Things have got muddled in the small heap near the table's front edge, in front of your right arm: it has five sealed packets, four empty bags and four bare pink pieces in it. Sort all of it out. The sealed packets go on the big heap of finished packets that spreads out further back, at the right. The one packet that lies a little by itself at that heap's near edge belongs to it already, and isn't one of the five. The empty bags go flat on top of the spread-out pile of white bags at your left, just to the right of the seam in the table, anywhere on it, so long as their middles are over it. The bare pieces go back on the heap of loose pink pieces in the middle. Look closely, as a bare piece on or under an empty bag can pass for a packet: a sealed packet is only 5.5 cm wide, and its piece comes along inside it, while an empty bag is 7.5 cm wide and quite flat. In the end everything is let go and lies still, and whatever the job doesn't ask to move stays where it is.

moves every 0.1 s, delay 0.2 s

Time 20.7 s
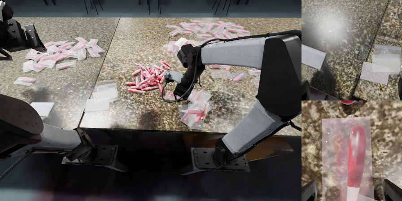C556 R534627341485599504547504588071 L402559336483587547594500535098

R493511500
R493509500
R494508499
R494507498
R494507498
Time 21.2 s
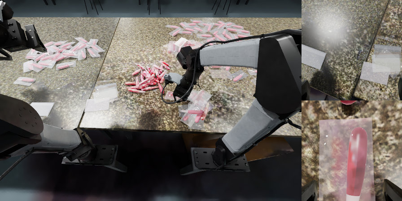C556 R534629341484599504547504588071 L402559336483587547594500535098

R494507499
R494506499
R495505498
R496502499
R497501500
hold
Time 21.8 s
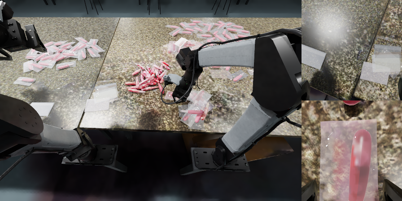C556 R533630340483599502546506589071 L402559336483587547594500535098

hold
hold
hold
R500499501501500500495
R500499501501500500495
R500499500501500500494
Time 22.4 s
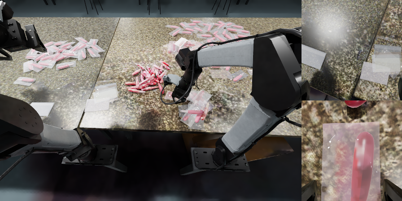C556 R532630340483599502546507589069 L402559336483587547594500535098

R501499500501500500494
R501500500501500500494
R501500499500500499494
R501499499500501499494
R501499500500501500494
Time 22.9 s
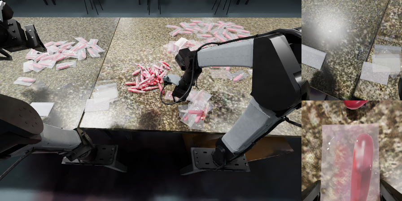C556 R532631341483598502545506589060 L402559336483587547594500535098

R501499500500501500494
R501499500500501500494
R501499500500501500495
R501499500500501500495
R497475510505501501507
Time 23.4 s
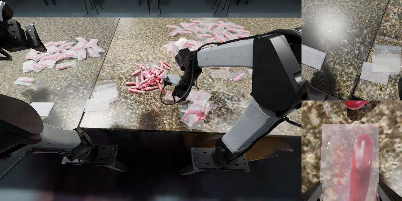C556 R532631340483598502545506589055 L402559336483587547594500535098

R493452520509501503500
R493441519508500502500
R495440514506500502500
R499459503501500500500
R500474501500500500500
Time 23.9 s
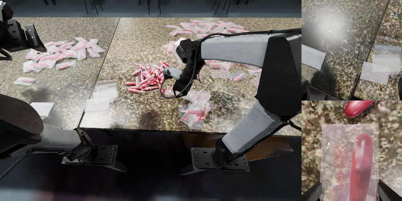C556 R532619341482598503545505589055 L402559336483587547594500535098

R498484504
R498488507503500501500
R497489509504501501500
R497489508504500501500
R497489508504500501500
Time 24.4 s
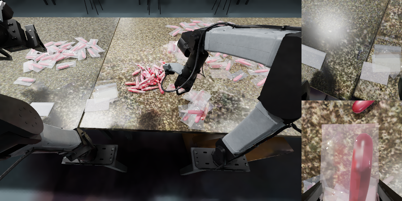C556 R532613340484599499545508589055 L402559336483587547594500535098

R497489508504500501500
R498491507503500501500
R499495504
R499497502
hold
hold
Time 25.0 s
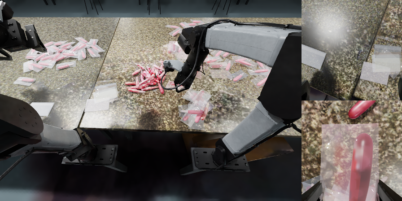C556 R532611342483598502545506589055 L402559336483587547594500535098

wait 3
R508501522501505501500
R516502544502509502500
R521506563503514504500
R523515567502516506500
R519515569504518509500
R516513570506520512500
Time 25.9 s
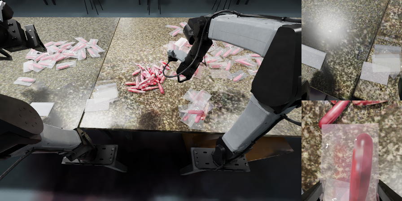C556 R536608356481598510554501584055 L402559336483587547594500535098

R514512573507522513500
R514513575508524513500
R515513579509524513500
R517514581509525512500
R519517584508523511500
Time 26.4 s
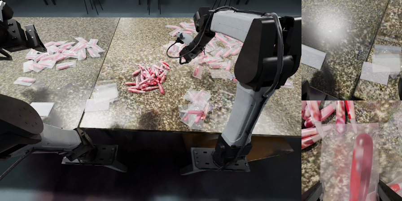C556 R544608393475590537577495564055 L402559336483587547594500535098

R520522586508521510500
R519538565501515507500
R517552543495510504500
R514554524492505502500
R510549517495503501500
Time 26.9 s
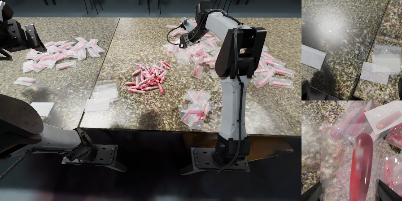C556 R549611423476581553589496545055 L402559336483587547594500535098

R508537511496502501500
R507529507497501501500
R507523504497501501524
R507523501497501501524
R507523499496501500513
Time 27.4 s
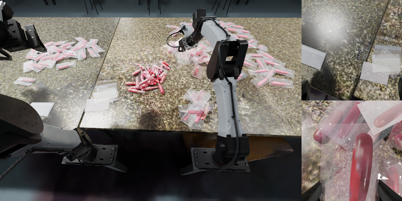C556 R550620429477583551590499543060 L402559336483587547594500535098

R508525499496501500500
R507525499496501500500
R507525499496501501500
R506523498496501501500
R504518498496501500500
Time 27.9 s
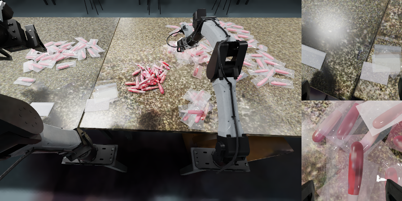C556 R551622429477583551590499543078 L402559336483587547594500535098

R500512497
R498506498
R498498500
R498498500
R498498500
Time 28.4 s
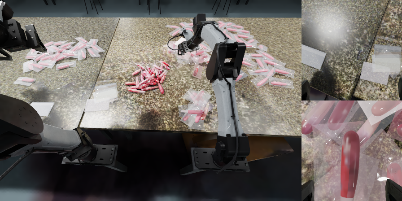C556 R552627428478584549591500542078 L402559336483587547594500535098

R499498500
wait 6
R501479487499500500500
R503460473497499500500
R502451450495498499500
R499441440498497499500
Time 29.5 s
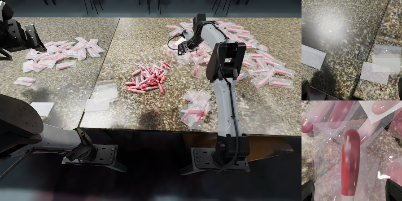C556 R553626426478586546591501542078 L402559336483587547594500535098

R497443433502494497500
R495452432504491495500
R495468426501488492505
R492479423499487490505
R493483420498485488505
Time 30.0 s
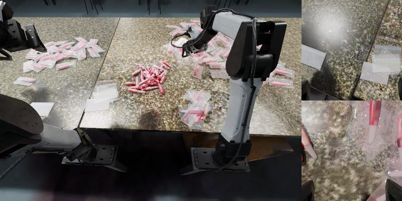C556 R552611398478590538589503546080 L402559336483587547594500535098

R495483419498485487500
R497483418499485486500
R498485418499485486500
R501489421499486486506
R503492424499488486506
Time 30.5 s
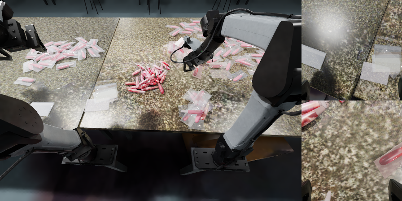C556 R548606364484595528579496561084 L402559336483587547594500535098

R506495436499491488500
R507497445498494489500
R508500462499497492500
R508502472499498493500
R507503483500499495500
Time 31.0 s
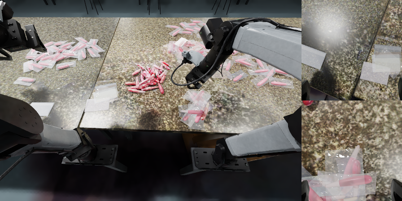C556 R548602341491597523571491569089 L402559336483587547594500535098

R506503488500500496500
R505503491
R504502491
R504502491
R504502491
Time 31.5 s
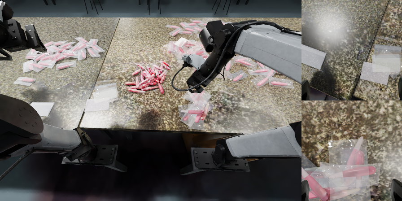C556 R548602338494597522571489570089 L402559336483587547594500535098

R503501493
R502501496
R501501498
hold
hold
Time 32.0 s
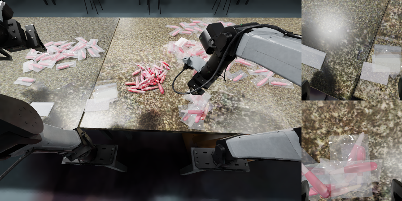C556 R549603336496597522570487570089 L402559336483587547594500535098

hold
R500523497496499500500
R501545493491499500500
R496553503494497502500
R491549515499495505500
R490535516502495506500
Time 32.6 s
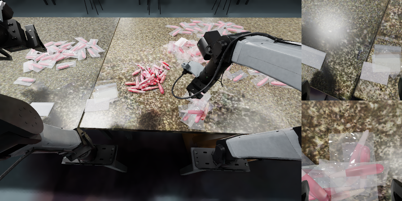C556 R549613335497598519570489570089 L402559336483587547594500535098

R494527510501496504500
R497519505500497503500
R499516503499498502500
R500514501498498502500
R500513501497498502500
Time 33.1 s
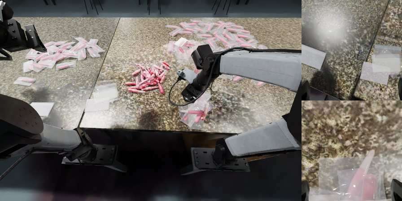C556 R547623340492597524568487572089 L402559336483587547594500535098

R500511502498498502500
R499510503
R499508502
R500507501
R500506501
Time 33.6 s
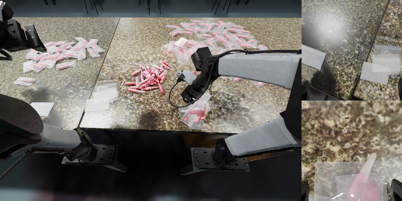C556 R547625341492597524568488573089 L402559336483587547594500535098

R500505501
R500505501
R499505501499499502495
R499504501499499501495
R499502500499499501494
R500502500500500500494
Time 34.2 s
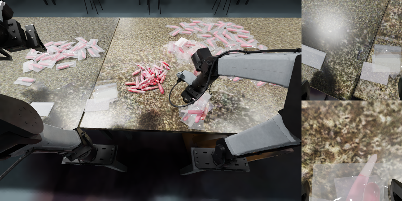C556 R547626341491597523567489573086 L402559336483587547594500535098

R500500500500500500494
R500500500500500500494
R500500500500500500494
R500500500500500500494
R500500500500500500494
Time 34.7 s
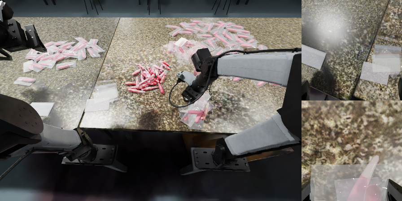C556 R547627341490597523567490573077 L402559336483587547594500535098

R500500500500500500495
R500500500500500500495
R498479508504500501507
R496458517507500502500
R496449515506500502500
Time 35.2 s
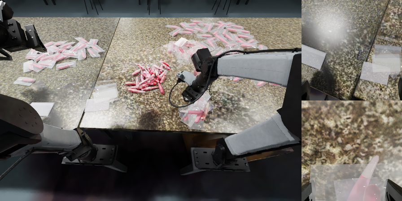C556 R547627341490597522567490574075 L402559336483587547594500535098

R497447512506500501500
R499461504503500501500
R500472502503500500500
R499480504504500501500
R499482506505500501500
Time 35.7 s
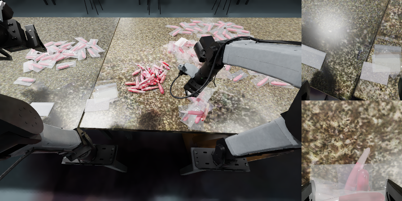C556 R547616341491598519567492574075 L402559336483587547594500535098

R498483508505500501500
R498483508505500501500
R499484508505500501500
R499485507505500501500
R499488506504500501500
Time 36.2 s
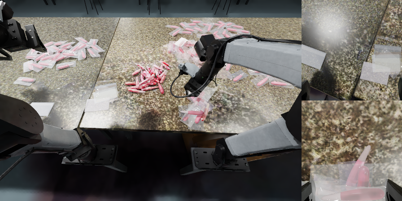C556 R547614340491598519567492574075 L402559336483587547594500535098

R499492504
R500497501
hold
hold
hold
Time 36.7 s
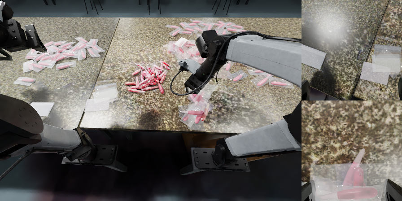C556 R547611342490597523567490574075 L402559336483587547594500535098

R475502499500495500500
R450503499500490501500
R429504501500490503500
R425508505500495504500
R424510506500498506500
R423510507501498507500
R421509507501497508500
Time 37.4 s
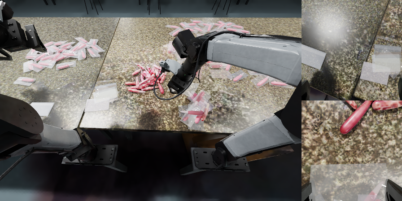C556 R524610343482596523555490583075 L402559336483587547594500535098

R420509507500496509500
R418510506500495510500
R416510506499494511500
R413509505499493511500
R411509504499493511500
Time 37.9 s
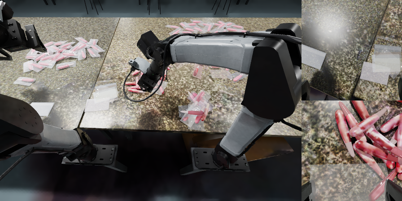C556 R490611347467591526547492588075 L402559336483587547594500535098

R409508504500493511500
R408509504499493511500
R411515503499494509500
R414523503498496506500
R435539498495499500500
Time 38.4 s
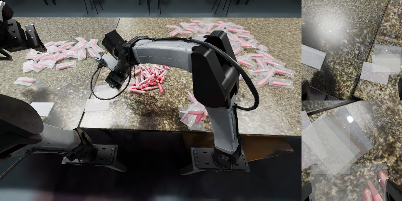C556 R452609352449582525537495593075 L402559336483587547594500535098

R453553495493502496500
R472553496494503495500
R479547500496504496500
R488535500498503497500
R491527499499503498500
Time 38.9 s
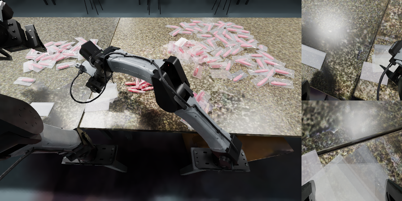C556 R429622353448583519534500594075 L402559336483587547594500535098

R495521497499502498520
R495518497499502498520
R496519496499502498511
R497520496499502497500
R498522495499502497500
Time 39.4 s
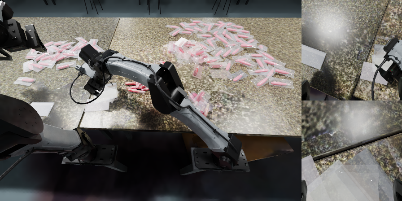C556 R428623354447582520535500594094 L402559336483587547594500535098

R498522495499502497500
R499520495499501497500
R502519496498501496500
R503515498499501497500
R503508500
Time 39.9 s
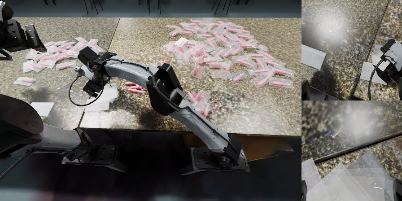C556 R426626353448583520536500593094 L402559336483587547594500535098

hold
R500495501
R499494501
R499494501
R499494500
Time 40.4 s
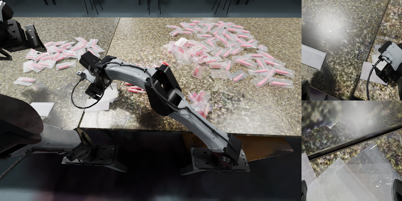C556 R427630353450585520537500593094 L402559336483587547594500535098

R499494500
R499495500
R500495500
R500495500
R499495500
R499494500
R499494500
R499494501
R499495500
R499494501
R499495501
R499495500
R499495501
R499495501
R499495501
R499495501
R510474497500500500500
R520453494
R542449486498501498500
R559459481497501495500
R570482480498499494500
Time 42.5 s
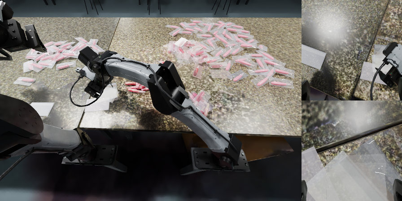C556 R431621350451585519537500593094 L402559336483587547594500535098

R573500484500497496500
R575512484501495495500
R575513481501493495500
R574510479502492495494
R573507479503491495494
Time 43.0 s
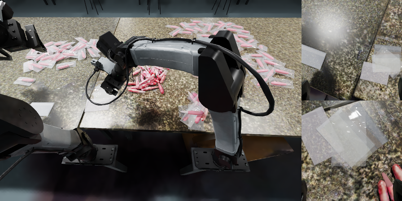C556 R459607342453586521537497593094 L402559336483587547594500535098

R573507479503490495493
R573509479504489495495
R573511479504489494494
R573512479504489494500
R575512479504490493494
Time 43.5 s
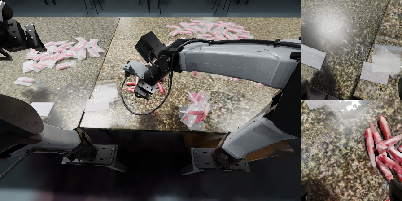C556 R490603334454585525531489595085 L402559336483587547594500535098

R575513479503490493495
R575513479503491492494
R575514479502491492500
R570515475500489493494
R563516473499486493500
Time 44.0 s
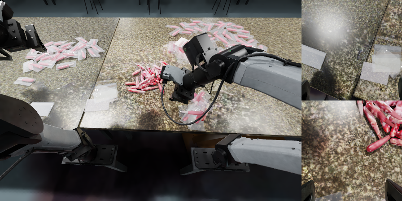C556 R524601327460586531527478594076 L402559336483587547594500535098

R546517471498481495500
R532516472498477497500
R516514476498476500500
R506513481498478501500
R498512488498483502500
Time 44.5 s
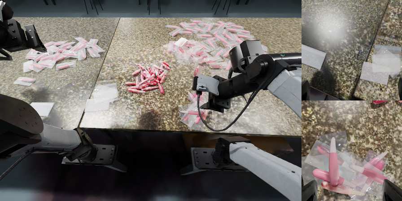C556 R551602316465590528514476596071 L402559336483587547594500535098

R496512492497489503500
R496512494495494503500
R496512494494497503500
R496513494494498503500
R496513494493498504500
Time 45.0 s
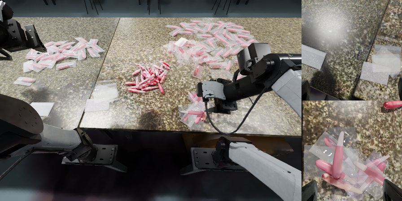C556 R551602315463589526502472596071 L402559336483587547594500535098

R497510495494499503500
R498506497496499502500
R499504498
hold
hold
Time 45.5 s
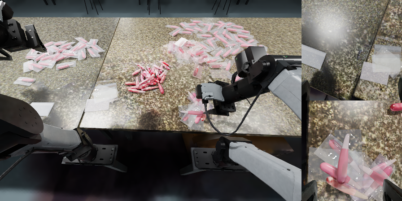C556 R550604314460589522501476597071 L402559336483587547594500535098

hold
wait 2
R486520492494495499500
R472540484489490498500
R471548494491496496500
R480544510496507494500
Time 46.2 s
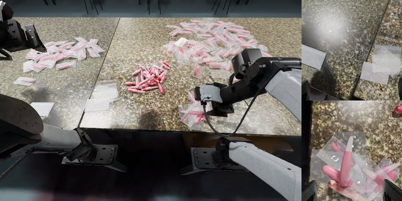C556 R545610311458589514493481598071 L402559336483587547594500535098

R491532516500511495500
R496524514500511496500
R500516509500508497500
R500512506500506498500
R501509504501504498500
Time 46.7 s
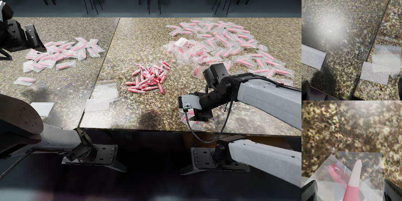C556 R539624315461591514495483598071 L402559336483587547594500535098

R500508504501502498500
R500506504
R500505506502501498500
R500503505502501498500
R500501503
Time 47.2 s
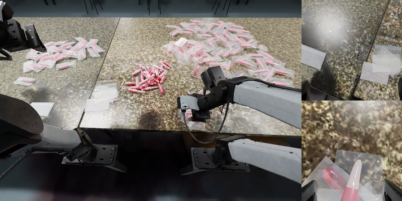C556 R539627317461591516498482598071 L402559336483587547594500535098

R500501502
R500501502
R501501503
R501501503501501499495
R501501503501501499495
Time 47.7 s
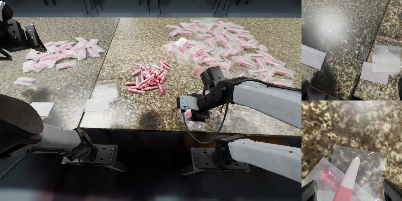C556 R539627317462591516498482598071 L402559336483587547594500535098

R501501502501501499494
R501501501501501499494
R502501501501501499494
R502500501501500499494
R501500501501500499494
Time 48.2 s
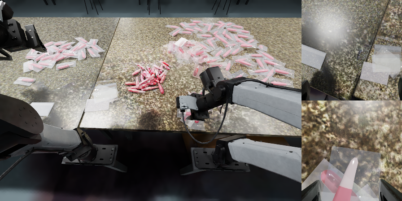C556 R538628317462591516499482598061 L402559336483587547594500535098

R501500501501500499494
R501499500501500499495
R501499500501500500495
R498477509504500501507
R495455518508500502500
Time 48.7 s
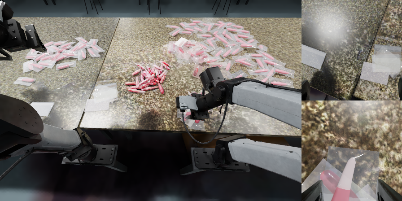C556 R539628317463591517499481598058 L402559336483587547594500535098

R495446516507500502500
R495447510504499503500
R497464499499499502500
R497475498499499502500
R496482502
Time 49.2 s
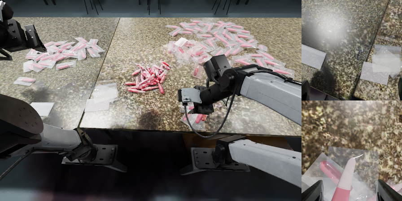C556 R540616318465592518499481598058 L402559336483587547594500535098

R495485504502499503500
R495486506503499503500
R495486505503499503500
R495486505503499503500
R495486505503499503500
R495489504502499503500
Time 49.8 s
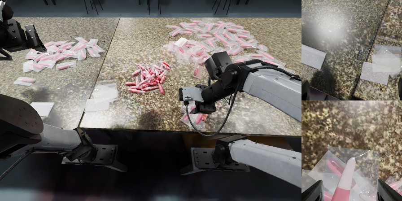C556 R540613317465592516499483599058 L402559336483587547594500535098

R496494501
R496497500
R497498500
R498499500
hold
